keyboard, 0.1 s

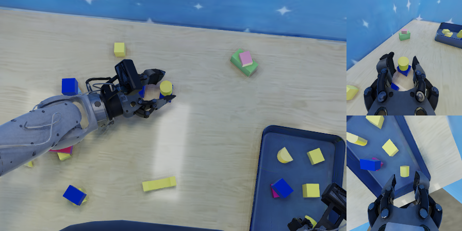R 290 963 -16, 27 91 32, 77 0 -63, 47. L -16 960 293, 91 17 38, 38 0 -92, 44. Camera 1020, 0 97 23, 100 0 0

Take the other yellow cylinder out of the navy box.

R> d1 f8 w1 L> a8 r6 s5 k1 q1 j2
